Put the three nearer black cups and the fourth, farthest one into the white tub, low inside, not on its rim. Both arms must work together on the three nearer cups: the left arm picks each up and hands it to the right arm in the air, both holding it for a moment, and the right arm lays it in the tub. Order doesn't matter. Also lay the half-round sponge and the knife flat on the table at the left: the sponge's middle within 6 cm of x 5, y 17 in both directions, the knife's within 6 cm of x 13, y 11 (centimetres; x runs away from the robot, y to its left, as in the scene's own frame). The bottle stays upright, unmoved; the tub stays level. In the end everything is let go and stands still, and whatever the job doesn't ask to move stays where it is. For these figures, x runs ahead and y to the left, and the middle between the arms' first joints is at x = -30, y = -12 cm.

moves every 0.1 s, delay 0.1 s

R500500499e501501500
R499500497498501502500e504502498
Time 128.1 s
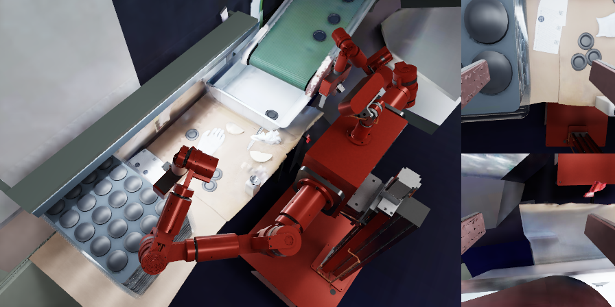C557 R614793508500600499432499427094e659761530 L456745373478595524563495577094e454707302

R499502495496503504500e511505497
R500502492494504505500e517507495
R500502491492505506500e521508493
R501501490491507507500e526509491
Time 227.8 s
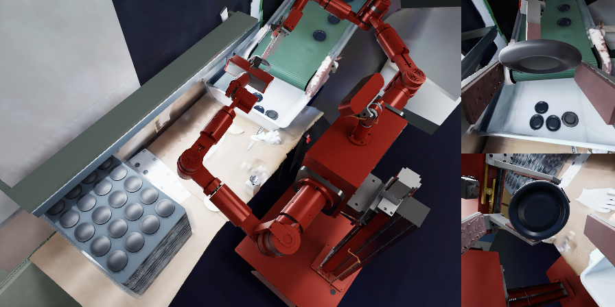C557 R535716496447548430486576563093e635703535 L532721493537540584585523452066e474700368

R497502498
R496504496
R496504496
R496503496
R496503496
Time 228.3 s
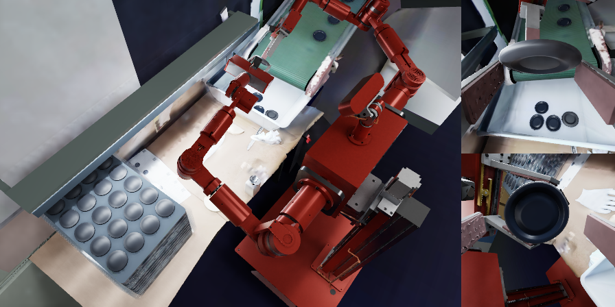C557 R533717495447548430486576563093e635704534 L532721493537540584585523452066e474700368

R497503497
R498502497
R498502498
R498502498
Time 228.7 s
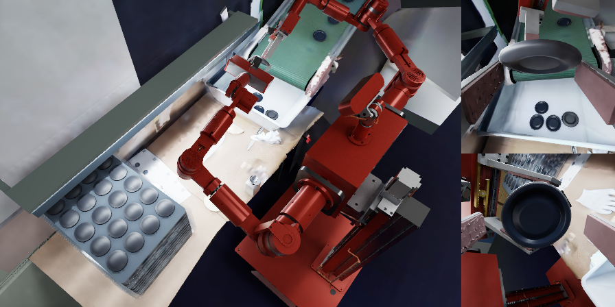C557 R532718493447548430486576563093e634704534 L532721493537540584585523452066e474700368

R498502498500500500495
R498501498500500500495
R498501498
R498502498
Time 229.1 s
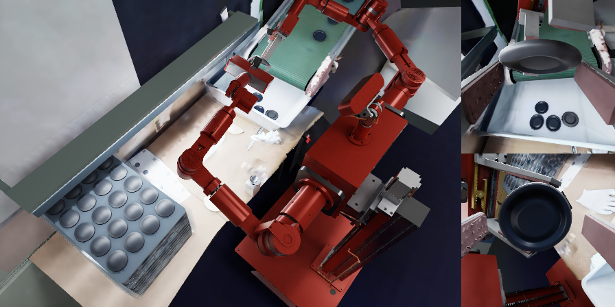C557 R531719493447548430486576563089e633705534 L532721493537540584585523452066e474700368

R499502499
R499501499
R499501498
R498501498
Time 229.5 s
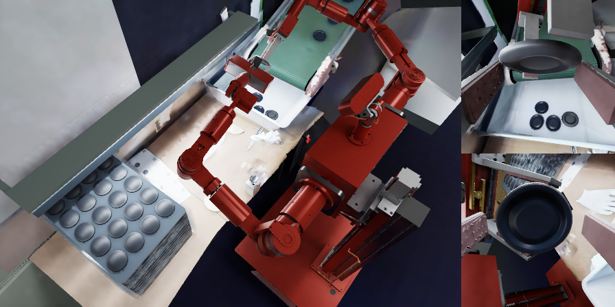C557 R531719492447548430486576563089e633705534 L532721493537540584585523452066e474700368

R498501499
R499501499
R499501498
R498502498
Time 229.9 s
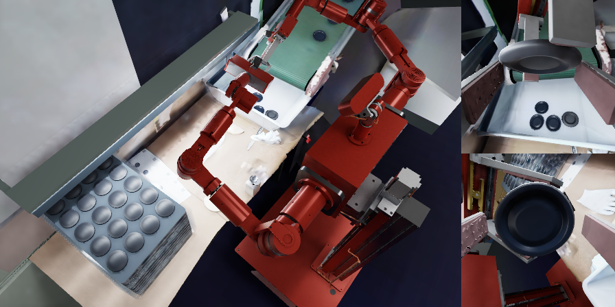C557 R530720491447548430486576563089e633705534 L532721493537540584585523452066e474700368

R499502499
R500501500500500500468
R500500500500500500468
R500499500500500500483
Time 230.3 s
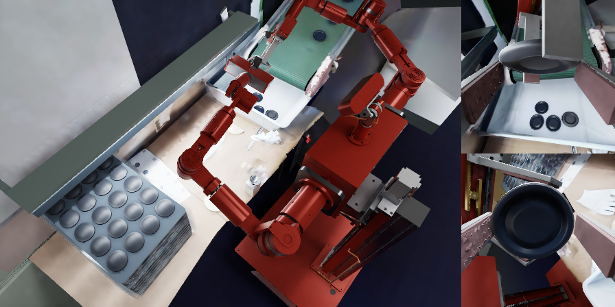C557 R530720491447548430486576563066e632705534 L532721493537540584585523452066e474700368

R500500500500500500492
R500500499500500500492
R500500500500500500492
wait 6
L500500500500500500530
L500500500500500500530
